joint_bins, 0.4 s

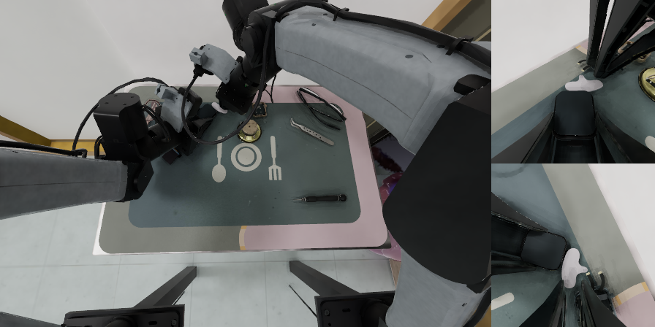R joints 25 133 107 -46 -18 -36, 450 38 34, 14 42 -90, 90 -43 -5, 16. L joints -6 116 40 44 32 18, 427 96 12, 66 -61 -45, -68 -74 0, 37. Camera 171 20 453, 30 -5 -95, -5 -100 4

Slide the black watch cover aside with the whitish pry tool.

127 128 128 128 129 128 39 128 129 129 128 128 128 83
